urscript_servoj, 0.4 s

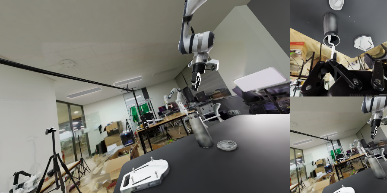R joints 7 0 -13 -130 43 134 -84, 571 32 383, 27 45 -85, -76 65 10, 70. Camera 17 394 330, 98 -4 21, 3 -95 -32
servoj([0.1227, -0.0083, -0.2207, -2.2612, 0.7554, 2.3422, -1.4579])
rq_move(42)

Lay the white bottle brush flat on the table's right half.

servoj([0.0036, 0.2692, -0.2399, -2.0515, 1.2080, 2.1100, -2.1097])
rq_move(44)
